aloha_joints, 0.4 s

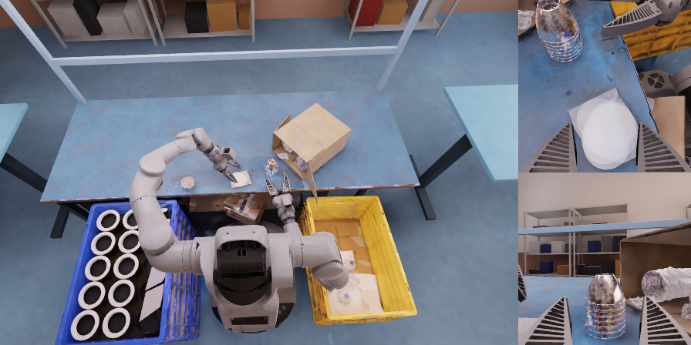R joints -83 -24 -34 -66 15 51 -16, 514 -148 64, 97 21 9, 21 -98 0, 93. L joints -12 29 116 -58 -44 -3 -58, 543 55 51, -11 -49 -87, -98 21 1, 80. Camera -176 -38 1318, 50 -2 -87, -4 -100 0
[-0.207, 0.508, 2.029, -1.005, -0.766, -0.053, -1.012, 0.66, -1.444, -0.412, -0.591, -1.154, 0.261, 0.898, -0.287, 0.77]

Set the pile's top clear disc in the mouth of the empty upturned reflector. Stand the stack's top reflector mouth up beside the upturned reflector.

[-0.181, 0.500, 2.030, -0.986, -0.758, -0.068, -0.997, 0.62, -1.355, -0.358, -0.598, -1.051, 0.281, 0.901, -0.249, 0.78]
